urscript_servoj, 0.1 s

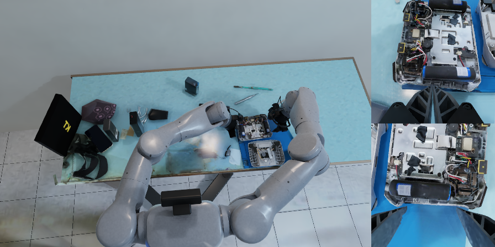R joints 17 -37 -61 -52 42 -27 65, 429 -463 34, -3 21 -98, 99 12 0, 66. L joints 9 -107 15 -44 -67 38 -29, 427 -288 29, 4 -52 -85, -100 -8 0, 0. Camera -14 -10 1219, 38 -3 -93, -8 -100 -1
servoj([0.2948, -0.6439, -1.0702, -0.9012, 0.7275, -0.4777, 1.1423]) # right
rq_move(52) # right
servoj([0.1601, -1.8645, 0.2702, -0.7761, -1.1772, 0.6561, -0.5111]) # left
rq_move(255) # left

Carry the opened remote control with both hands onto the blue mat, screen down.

servoj([0.2950, -0.6439, -1.0591, -0.9200, 0.7420, -0.4878, 1.1462]) # right
rq_move(50) # right
servoj([0.1604, -1.8686, 0.2579, -0.7815, -1.1780, 0.6327, -0.5134]) # left
